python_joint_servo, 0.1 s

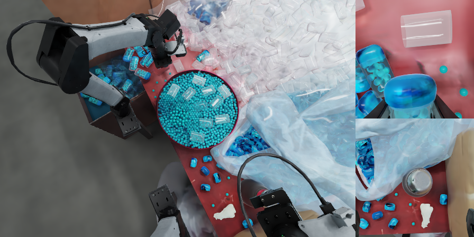R joints -13 77 99 -84 -5 -11, 275 -274 307, 48 -1 -88, 0 -100 1, 98. L joints 19 81 50 -46 -4 30, 256 332 67, 20 13 -97, -15 -97 -17, 35. Camera 118 -70 723, 11 22 -97, 89 -45 0
right.servo_j([-0.220, 1.341, 1.722, -1.463, -0.093, -0.195])
right.gripper.move(0.098)
left.servo_j([0.338, 1.413, 0.877, -0.803, -0.062, 0.519])
left.gripper.move(0.035)

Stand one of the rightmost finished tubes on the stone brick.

left.servo_j([0.333, 1.262, 0.709, -0.553, -0.075, 0.397])
left.gripper.move(0.029)
